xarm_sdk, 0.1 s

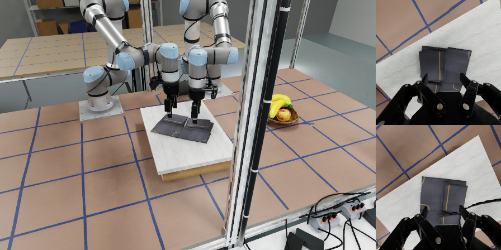R 455 -44 167, 1 0 -100, -84 54 0, 88. L 522 54 154, -1 0 -100, 87 -49 -1, 88. Camera 1498 -334 815, -78 28 -55, 34 94 0
right.set_servo_cartesian([454.6, -43.5, 166.9, -179.9, 0.3, -122.9])
right.set_gripper_position(846)
left.set_servo_cartesian([521.7, 54.2, 154.0, -179.7, 0.3, 60.8])
left.set_gripper_position(847)

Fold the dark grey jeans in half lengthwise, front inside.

right.set_servo_cartesian([447.1, -35.5, 155.0, -180.3, 0.2, -129.3])
left.set_servo_cartesian([521.9, 54.1, 154.1, -179.8, 0.3, 60.9])
